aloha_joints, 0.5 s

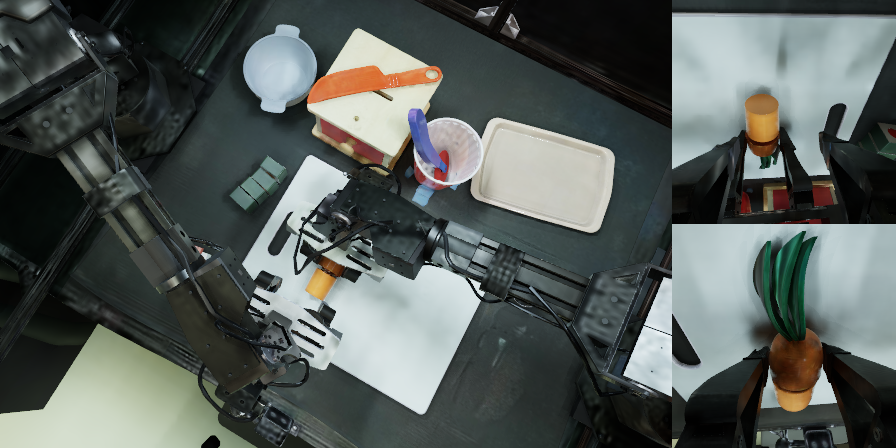R joints 1 38 -18 15 70 87, -72 40 26, -24 -2 -97, -1 -100 2, 37. L joints -26 25 -7 13 79 59, -135 56 87, 26 3 -97, -3 100 2, 62. Camera -106 11 705, 14 8 -99, 49 -87 0
[-0.448, 0.433, -0.122, 0.228, 1.381, 1.024, 0.90, 0.012, 0.657, -0.308, 0.261, 1.225, 1.527, 0.54]

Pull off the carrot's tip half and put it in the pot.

[-0.431, 0.448, -0.124, 0.230, 1.341, 1.053, 0.90, 0.019, 0.648, -0.300, 0.255, 1.202, 1.522, 0.00]
